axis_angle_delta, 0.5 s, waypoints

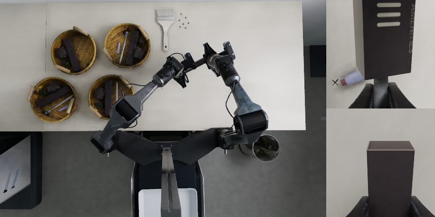R 390 -215 117, 35 7 -93, -84 -42 -34, 27. L 324 -67 89, 7 -13 -99, -90 -44 0, 10. Camera 110 2 1146, 4 1 -100, -3 -100 -1

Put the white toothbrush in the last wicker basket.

right position: 1.2 -2.4 0.2; rotation: 0.94 0.32 -0.12 0.1; gripper: 2.4
left position: -1.1 2.1 -0.3; rotation: 0.71 0.70 -0.08 0.2; gripper: 0.0
